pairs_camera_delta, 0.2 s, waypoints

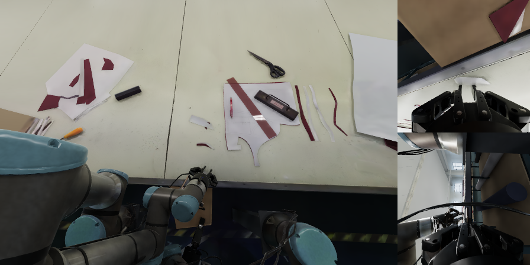R 16 399 699, 33 -87 37, 2 39 92, 5. L 42 188 766, 28 -16 95, -89 -42 19, 29. Camera 794, -1 -39 -92

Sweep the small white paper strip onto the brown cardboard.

R: position x=+0 y=+0 z=+0 grip=-5 | L: position x=-11 y=+19 z=-8 rotation rx=+0.0 ry=+0.2 rz=+0.5 grip=-1
